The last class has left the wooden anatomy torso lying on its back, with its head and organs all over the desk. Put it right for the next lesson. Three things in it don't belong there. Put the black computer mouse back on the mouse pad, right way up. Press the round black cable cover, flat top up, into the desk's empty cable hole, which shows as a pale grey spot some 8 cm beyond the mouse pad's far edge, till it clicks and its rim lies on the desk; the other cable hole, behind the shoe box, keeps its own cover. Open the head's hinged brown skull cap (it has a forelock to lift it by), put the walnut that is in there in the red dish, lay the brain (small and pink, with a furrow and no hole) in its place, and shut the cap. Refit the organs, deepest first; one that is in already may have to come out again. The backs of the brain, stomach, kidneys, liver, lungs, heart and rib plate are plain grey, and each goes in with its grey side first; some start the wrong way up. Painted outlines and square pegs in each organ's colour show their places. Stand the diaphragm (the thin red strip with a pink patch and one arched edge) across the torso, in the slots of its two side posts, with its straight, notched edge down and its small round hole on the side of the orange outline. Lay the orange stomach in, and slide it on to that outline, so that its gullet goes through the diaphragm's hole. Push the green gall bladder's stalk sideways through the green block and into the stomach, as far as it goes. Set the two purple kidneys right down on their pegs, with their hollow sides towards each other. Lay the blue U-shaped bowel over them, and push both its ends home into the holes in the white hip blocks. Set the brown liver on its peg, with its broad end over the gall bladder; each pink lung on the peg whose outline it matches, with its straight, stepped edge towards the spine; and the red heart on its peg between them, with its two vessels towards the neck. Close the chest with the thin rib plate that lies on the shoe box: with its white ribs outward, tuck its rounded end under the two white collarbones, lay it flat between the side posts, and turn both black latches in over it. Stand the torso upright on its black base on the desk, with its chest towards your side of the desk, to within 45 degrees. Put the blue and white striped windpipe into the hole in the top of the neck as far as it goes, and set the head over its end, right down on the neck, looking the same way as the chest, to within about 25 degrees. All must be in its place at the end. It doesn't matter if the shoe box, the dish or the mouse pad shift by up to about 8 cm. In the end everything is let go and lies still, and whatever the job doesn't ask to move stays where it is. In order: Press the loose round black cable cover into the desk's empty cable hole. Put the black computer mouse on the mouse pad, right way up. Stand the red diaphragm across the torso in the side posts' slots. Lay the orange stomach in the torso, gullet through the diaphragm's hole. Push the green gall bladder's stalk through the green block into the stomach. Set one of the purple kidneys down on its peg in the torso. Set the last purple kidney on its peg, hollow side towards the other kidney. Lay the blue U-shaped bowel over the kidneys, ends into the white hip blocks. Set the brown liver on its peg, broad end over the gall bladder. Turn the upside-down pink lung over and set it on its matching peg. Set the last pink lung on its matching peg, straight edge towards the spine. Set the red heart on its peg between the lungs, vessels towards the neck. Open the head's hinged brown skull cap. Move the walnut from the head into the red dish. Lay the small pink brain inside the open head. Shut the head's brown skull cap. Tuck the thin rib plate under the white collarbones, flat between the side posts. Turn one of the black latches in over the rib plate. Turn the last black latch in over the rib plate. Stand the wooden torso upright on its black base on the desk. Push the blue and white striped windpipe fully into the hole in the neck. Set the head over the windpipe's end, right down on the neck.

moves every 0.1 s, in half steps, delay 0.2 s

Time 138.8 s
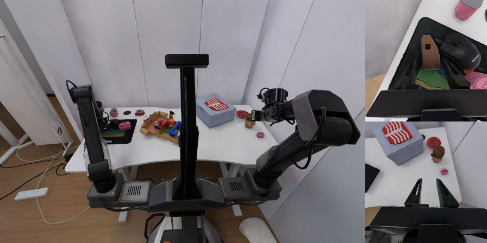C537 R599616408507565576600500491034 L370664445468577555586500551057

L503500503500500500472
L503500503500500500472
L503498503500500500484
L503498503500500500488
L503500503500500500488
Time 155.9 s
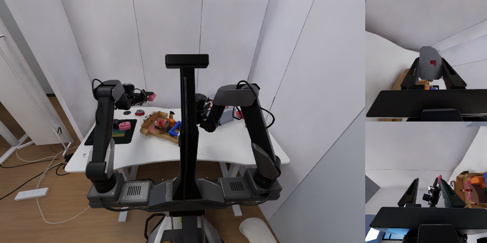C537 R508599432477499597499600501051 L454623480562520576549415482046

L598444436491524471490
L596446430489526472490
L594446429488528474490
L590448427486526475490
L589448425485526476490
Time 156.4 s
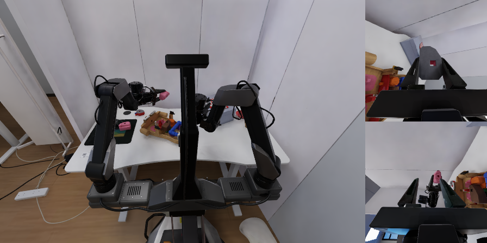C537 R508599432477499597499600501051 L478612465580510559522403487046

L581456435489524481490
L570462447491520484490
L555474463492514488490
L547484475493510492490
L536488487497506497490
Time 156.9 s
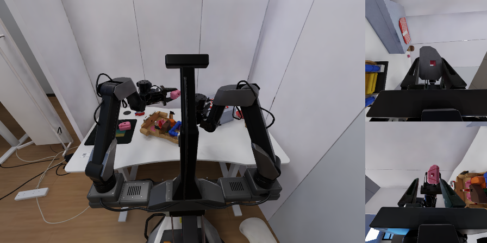C537 R508599432477499597499600501051 L497604450590502543503400498046

L531490497499504498490
L517490501
L505492503
L498494504
L497494503
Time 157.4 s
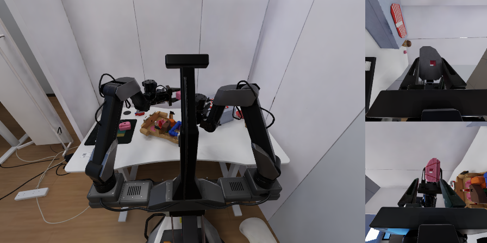C537 R508599432477499597499600501051 L504602447592501538501400501046

L497494503
L497494503
L498496501
L498496501
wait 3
R502504517
R502510536
R501510541
R496510538
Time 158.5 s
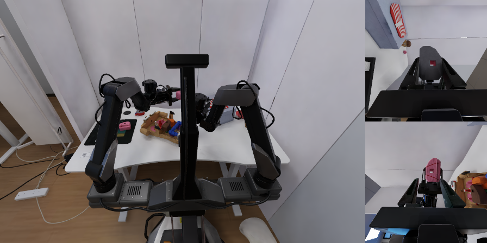C537 R508599433476498597499600501051 L504602447592501538500400501046

R494504529
R497504524
R496504517
R496504514
R496504511
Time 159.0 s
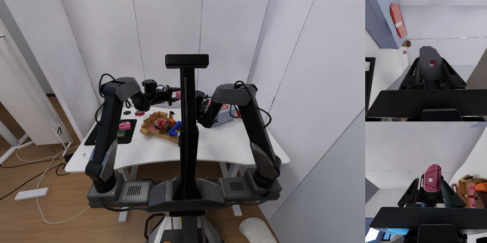C537 R507600441477498597499600501051 L504602447592501538500400501046

R498504510
R500504506
R498504501
R500504500497500500470
R500504500497500500470
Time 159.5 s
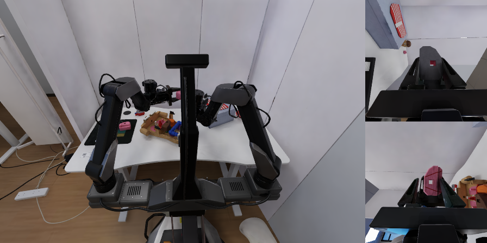C537 R507600443477498597499600501051 L504602447592501538500400501046

R500502500498500501482
R500502500498500501490
R500500500498500501490
R500500500500500500490
hold
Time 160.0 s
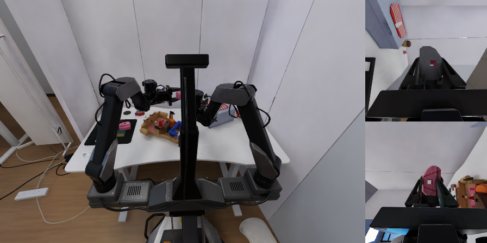C537 R507601443477500597500600500032 L504602447592501539500400501046

hold
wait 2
L500498500502500499514
L500498500500500500514
L500502500500500500510
L500506500
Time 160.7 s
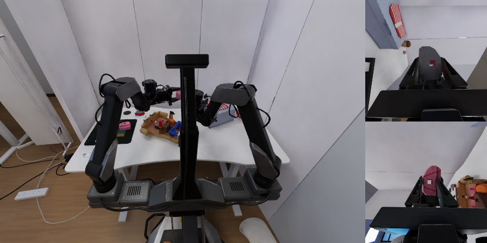C537 R507601443477500597500600500032 L504601447592500539500400500053

L500506500
L500504500
hold
L479502491
L459500480
L442498479
L439492479
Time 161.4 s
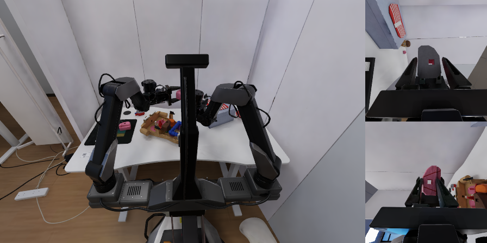C537 R507601443477500597500600500033 L503602446592500538500400500059

L461494489
L482496497
L496498498
hold
hold
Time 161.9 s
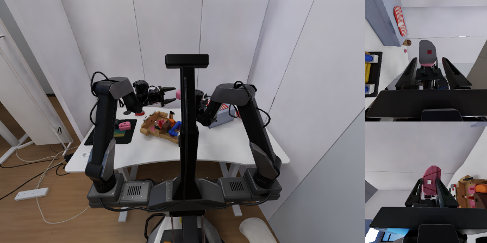C537 R507601443477500597500600500033 L494601443592500539500400500059

hold
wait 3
R493496495494498484490 L468496509508488509500
R488494489490494467490 L436492518514476519500
R486506481486490454490 L402486519519466528500
R488522474485486452490 L387478513522462534500
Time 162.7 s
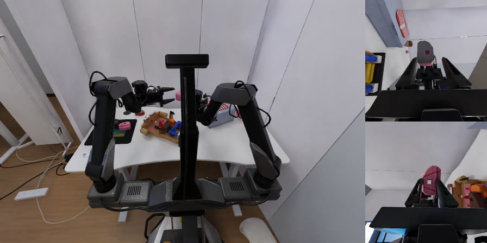C537 R506603443476506597509600496033 L491602444590503543504400497059

R494548468482484446490 L378480500521460540500
R500558466481484445490 L377480490520462541500
R507560462482482446490 L381486476517466544500
R513560460482482446490 L382490468515468545500
R520564456482480446490 L387496455509470547500
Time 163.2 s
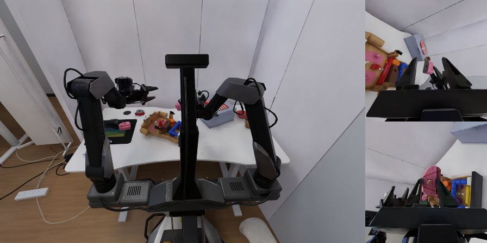C537 R505614436473532591554583486033 L464601446568521570540409488059

R523566453481480445490 L389500448508470549500
R532566451480478446490 L397504436504474550500
R535566449481478448490 L401508429501476550500
R539560453482478452490 L409512423497480548500
R540562452482478452490 L415516418492480549500
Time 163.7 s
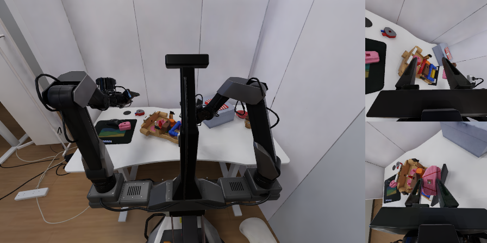C537 R511631425480558579588545489033 L437605434536541584577436497059

R543560455483480456490 L423520411490482549500
R541560456483480459490 L431520406488486547500
R535554464487486469490 L442522410486488542500
R526548472489490478490 L452520417486490536500
R517538483494492487490 L466516434488492529500
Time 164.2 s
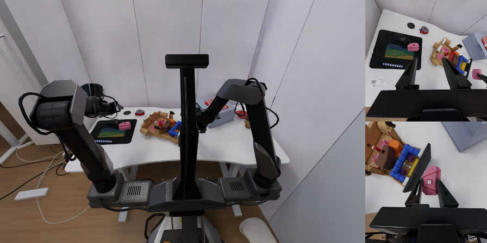C537 R520643416491573568599512501033 L419611416507556582595472511059

R512532489498496491490 L475512447490494522500
R506524495 L484508461492498515500
R503520497 L487508469494496511500
R502514499 L490504482497498508500
R503512500 L496502493
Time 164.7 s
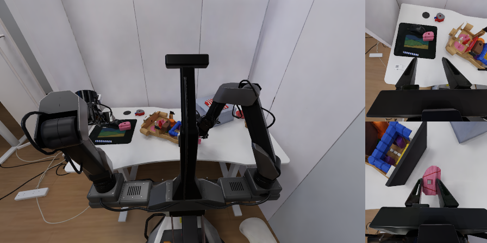C537 R523652412496577564600501505033 L411616400488565575598497519059

R503508500
R503504500
hold
hold
hold
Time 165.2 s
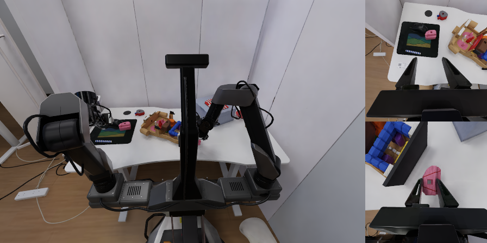C537 R523654411495577564600501506033 L410616398486565574598499519059

R503516500
R504530499499498498490
R506534498
R506530498
R502522499
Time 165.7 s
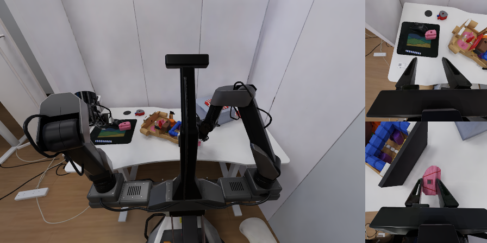C537 R524657412495577564600501506033 L410616398486565574598500519059

R502516499
R502512499
R502510499
R500508500
R500504500
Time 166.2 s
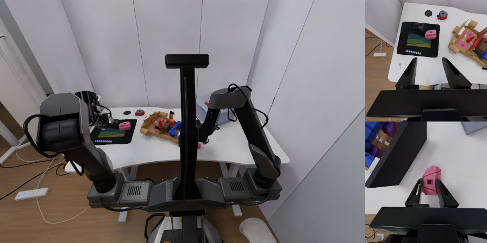C537 R524661411496577564600500506033 L410616398486565574598500519059

hold
hold
hold
R500500500500500500514
R500500500500500500508
hold
